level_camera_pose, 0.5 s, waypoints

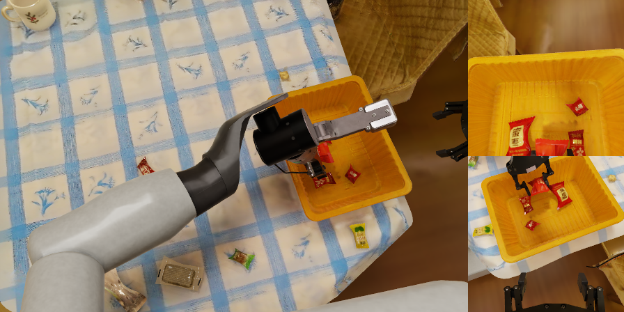R 382 719 341, -64 77 6, 9 0 100, 70. L 162 799 327, 36 90 25, 31 13 -94, 42. Camera 861, 0 92 38, 100 0 0
R595680335436577506509500600070 L540700332536590525531513406042

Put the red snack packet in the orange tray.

R595680335436577505509500600070 L541705331536590524531513406056
